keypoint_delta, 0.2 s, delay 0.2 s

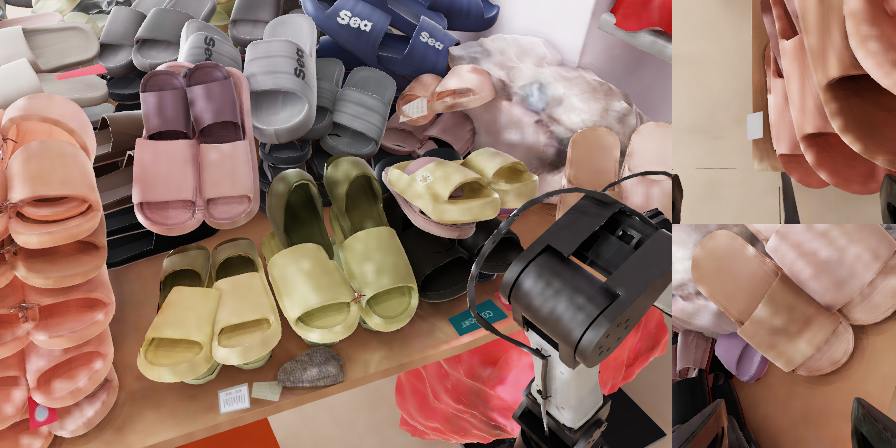R 448 574 646, 11 36 93, 58 73 -35, 62. L -467 427 391, -15 89 42, 93 -3 38, 98. Camera 729, 0 65 76, 100 0 0

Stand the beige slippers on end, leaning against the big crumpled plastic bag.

R492515497486502499486512496 L500500500500500500500500500
